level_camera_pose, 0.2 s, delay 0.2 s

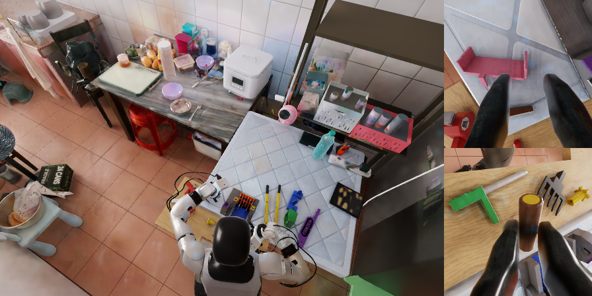R 122 1122 279, -64 77 5, -62 -55 57, 16. L -8 1119 495, 26 93 26, 54 8 -84, 29. Camera 1199, 1 82 57, 100 -2 0
R530781320436577505438445557016 L498780374526593526554508416029

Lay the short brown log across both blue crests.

R528782323449586504418450528000
